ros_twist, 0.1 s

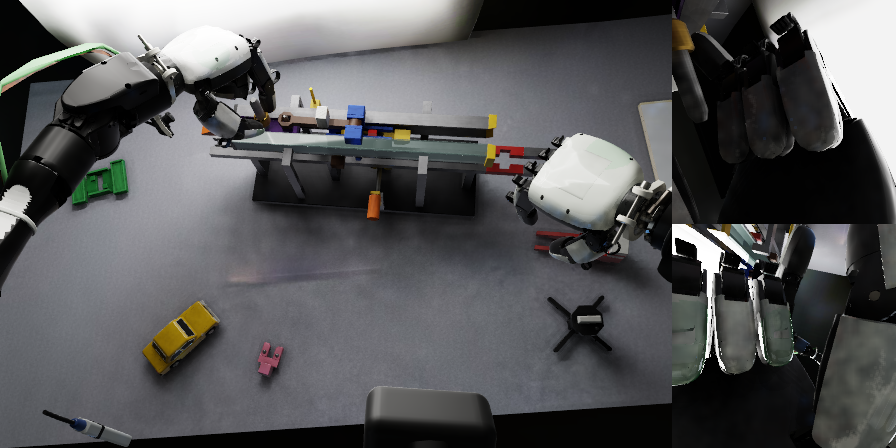R 344 -139 167, -45 54 -72, -73 -68 -6, 29, tips 48 101 69, 50 47 74, 23 76 8, 36 74 -7, 49 74 -22. L 481 218 177, -27 -75 -60, 94 -34 -1, 17, tips 27 -100 62, 26 -56 65, 13 -81 2, 28 -79 -10, 44 -78 -23. Camera 142 22 852, 28 12 -95, 7 -99 -11

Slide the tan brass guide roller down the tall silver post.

right_twist: {linear: {x: 0.000, y: 0.000, z: 0.000}, angular: {x: 0.00, y: 0.00, z: 0.00}}
right_gripper: {position: 0.035}
right_thumb: {thumb_x: 0.000, thumb_y: 0.000, thumb_z: 0.000}
right_index: {index_x: 0.000, index_y: 0.000, index_z: 0.000}
right_middle: {middle_x: 0.000, middle_y: 0.000, middle_z: 0.000}
right_ring: {ring_x: 0.000, ring_y: 0.000, ring_z: 0.000}
right_little: {little_x: 0.000, little_y: 0.000, little_z: 0.000}
left_twist: {linear: {x: 0.007, y: 0.001, z: -0.002}, angular: {x: 0.02, y: -0.02, z: -0.01}}
left_gripper: {position: 0.024}
left_thumb: {thumb_x: 0.000, thumb_y: 0.000, thumb_z: 0.000}
left_index: {index_x: 0.000, index_y: 0.000, index_z: 0.000}
left_middle: {middle_x: 0.000, middle_y: 0.000, middle_z: 0.000}
left_ring: {ring_x: 0.000, ring_y: 0.000, ring_z: 0.000}
left_little: {little_x: 0.000, little_y: 0.000, little_z: 0.000}
